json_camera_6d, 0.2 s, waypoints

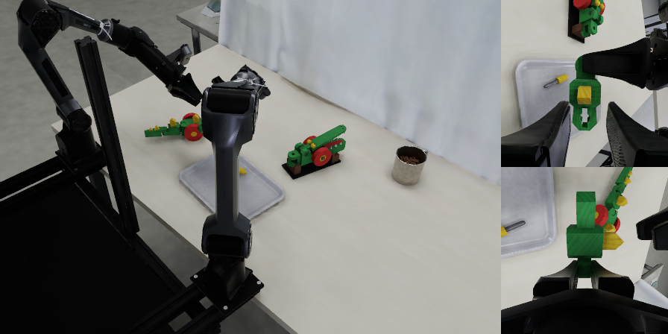R -63 -143 1350, -27 23 94, -55 -83 4, 15. L -145 -184 1341, 74 67 7, 27 -20 -94, 31. Camera 967, 0 -74 -68
{"right": {"position": [-0.063, -0.143, 1.350], "rotation": [-0.791, 0.503, -0.349, -0.550, -0.834, 0.043], "gripper": 0.015}, "left": {"position": [-0.145, -0.184, 1.341], "rotation": [0.620, -0.712, 0.330, 0.274, -0.197, -0.941], "gripper": 0.031}}

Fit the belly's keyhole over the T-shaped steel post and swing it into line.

{"right": {"position": [-0.063, -0.146, 1.349], "rotation": [-0.786, 0.512, -0.345, -0.555, -0.831, 0.032], "gripper": 0.000}, "left": {"position": [-0.145, -0.184, 1.342], "rotation": [0.620, -0.713, 0.328, 0.272, -0.196, -0.942], "gripper": 0.030}}
